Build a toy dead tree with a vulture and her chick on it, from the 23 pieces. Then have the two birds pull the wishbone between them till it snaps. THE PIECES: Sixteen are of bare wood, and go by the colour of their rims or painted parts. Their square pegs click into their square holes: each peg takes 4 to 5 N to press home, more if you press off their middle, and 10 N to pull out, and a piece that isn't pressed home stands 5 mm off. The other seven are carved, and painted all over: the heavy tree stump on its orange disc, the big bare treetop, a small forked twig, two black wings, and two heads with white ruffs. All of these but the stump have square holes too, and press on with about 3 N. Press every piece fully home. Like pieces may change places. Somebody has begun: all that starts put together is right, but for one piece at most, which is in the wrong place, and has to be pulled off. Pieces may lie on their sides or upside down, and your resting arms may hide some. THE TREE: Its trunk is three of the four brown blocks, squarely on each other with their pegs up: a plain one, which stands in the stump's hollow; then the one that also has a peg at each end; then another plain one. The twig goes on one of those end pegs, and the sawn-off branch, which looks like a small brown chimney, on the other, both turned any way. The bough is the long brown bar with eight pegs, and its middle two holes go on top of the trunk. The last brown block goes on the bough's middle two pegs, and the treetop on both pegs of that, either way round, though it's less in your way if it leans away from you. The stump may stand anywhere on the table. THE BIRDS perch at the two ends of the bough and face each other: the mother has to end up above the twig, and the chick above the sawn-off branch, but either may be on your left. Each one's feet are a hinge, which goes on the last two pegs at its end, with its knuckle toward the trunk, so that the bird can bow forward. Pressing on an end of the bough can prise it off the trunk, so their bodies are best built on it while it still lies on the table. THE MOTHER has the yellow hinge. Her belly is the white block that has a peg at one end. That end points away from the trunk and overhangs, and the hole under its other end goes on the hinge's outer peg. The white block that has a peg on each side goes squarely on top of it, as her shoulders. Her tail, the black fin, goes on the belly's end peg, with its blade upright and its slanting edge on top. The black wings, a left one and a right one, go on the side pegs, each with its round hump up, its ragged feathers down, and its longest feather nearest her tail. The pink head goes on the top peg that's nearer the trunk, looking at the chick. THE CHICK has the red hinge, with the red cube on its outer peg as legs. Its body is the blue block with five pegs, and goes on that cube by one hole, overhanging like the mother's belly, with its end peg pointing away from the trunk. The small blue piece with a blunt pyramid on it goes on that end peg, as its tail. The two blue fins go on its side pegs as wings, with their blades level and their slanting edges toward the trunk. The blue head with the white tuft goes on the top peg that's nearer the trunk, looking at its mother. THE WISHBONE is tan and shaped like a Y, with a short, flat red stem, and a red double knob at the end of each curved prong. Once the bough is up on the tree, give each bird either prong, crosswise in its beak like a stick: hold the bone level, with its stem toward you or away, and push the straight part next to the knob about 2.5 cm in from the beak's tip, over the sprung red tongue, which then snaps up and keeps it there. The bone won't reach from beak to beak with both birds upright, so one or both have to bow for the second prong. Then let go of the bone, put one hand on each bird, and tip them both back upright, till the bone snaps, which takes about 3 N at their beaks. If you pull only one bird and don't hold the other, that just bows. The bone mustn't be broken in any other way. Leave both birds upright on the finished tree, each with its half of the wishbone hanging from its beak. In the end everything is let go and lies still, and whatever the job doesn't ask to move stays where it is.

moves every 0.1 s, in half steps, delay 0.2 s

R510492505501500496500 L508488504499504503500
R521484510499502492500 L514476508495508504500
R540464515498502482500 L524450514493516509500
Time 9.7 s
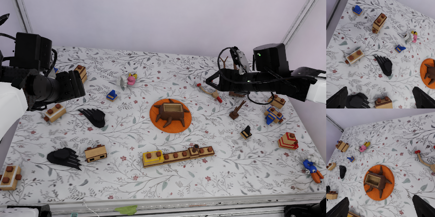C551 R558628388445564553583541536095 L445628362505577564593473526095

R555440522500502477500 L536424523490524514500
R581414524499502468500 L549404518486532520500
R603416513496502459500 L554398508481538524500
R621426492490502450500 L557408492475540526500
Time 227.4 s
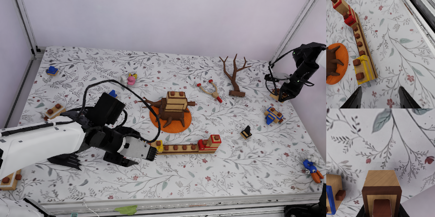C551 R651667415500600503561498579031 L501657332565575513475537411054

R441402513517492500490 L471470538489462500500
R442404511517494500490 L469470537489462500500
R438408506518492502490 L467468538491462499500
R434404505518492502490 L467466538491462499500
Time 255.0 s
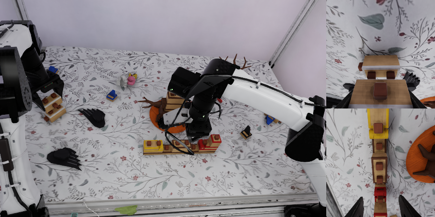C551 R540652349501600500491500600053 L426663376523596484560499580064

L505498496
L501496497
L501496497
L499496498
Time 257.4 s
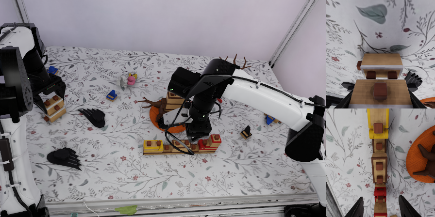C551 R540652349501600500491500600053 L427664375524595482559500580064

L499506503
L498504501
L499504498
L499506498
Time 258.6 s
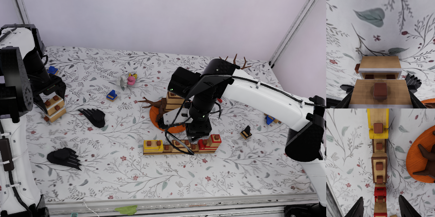C551 R540652349501600500491500600053 L427665376524596483559499580064

L500508500
L500506500
L500508500
L500506500
L500506500
L500506500
L500506500
L500506500
L500506500
L500506500
L500506500
hold
L502484499
L506474500501502502490
L506466500
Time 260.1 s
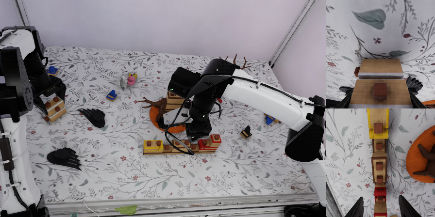C551 R540652349501600500491500600053 L427667376524595482559500581064

L506458500
L506458500
L506458500
L501470497
L497478497
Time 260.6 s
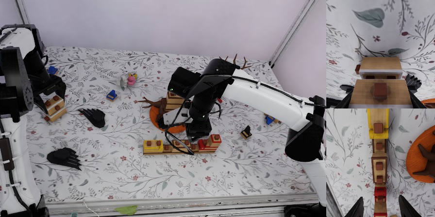C551 R540652349501600500491500600053 L427665376524595482559500580064

L497478497
L495480498
L495482498
L495484498
L495484498
L495484498
L494484496
L495484498
L495486498
L497486497
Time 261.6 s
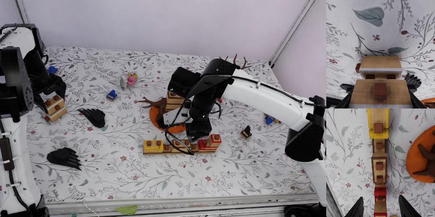C551 R540652349501600500491500600053 L427665376524595482560500580064

L497486497
L496486499
L496486501
L497488503
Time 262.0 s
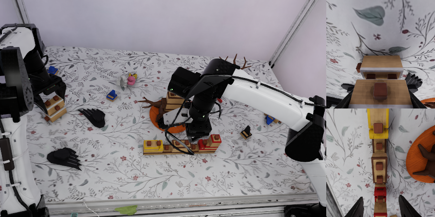C551 R540652349501600500491500600053 L427665375524595481560500580064

L497490503
L499492503
L499492503
L499492503
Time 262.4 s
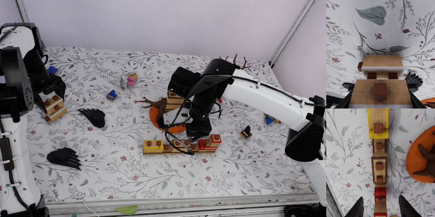C551 R540652349501600500491500600053 L427664375524595481560501580064

L499492503
L499494503
hold
hold
hold
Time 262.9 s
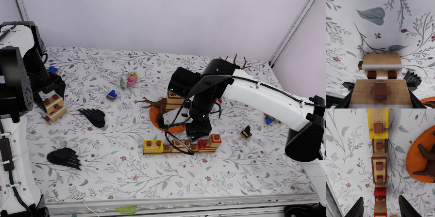C551 R540652349501600500491500600053 L427663375523596482560500580064

hold
L504504501
L507506502
L507508502
L507510502499502498490
L505512502
L505512502
L505512502
L505514502
L505514502
L505514502
L504514501
L504514501
L504514499
L505514496
L505512496
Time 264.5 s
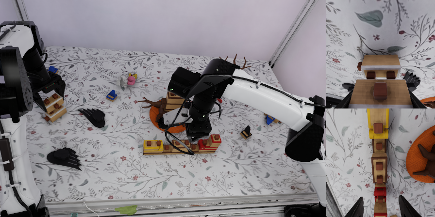C551 R540652349501600500491500600053 L427663376523596483561499580064

L505510496
L504508499
L504506499
L502506499
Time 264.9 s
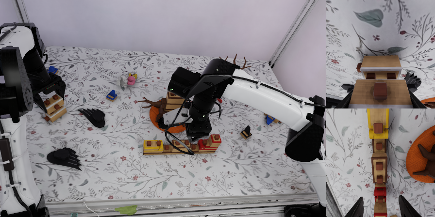C551 R540652349501600500491500600053 L427664376524596483561499580064

L502504499
L502504499
L500504500
L500504500
